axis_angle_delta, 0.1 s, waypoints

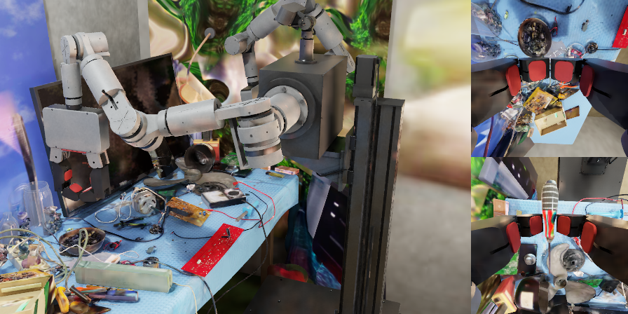R 229 -326 127, -18 0 -98, 0 100 0, 3. L 525 410 191, 0 0 -100, -100 0 0, 0. Camera -420 1593 866, 35 -87 -34, -93 -37 0

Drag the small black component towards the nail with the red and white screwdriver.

right position: 0.0 -0.7 -1.3; rotation: 0.67 0.49 -0.56 0.2; gripper: 0.1
left position: 0.0 0.0 0.0; rotation: 0.07 0.55 0.83 0.8
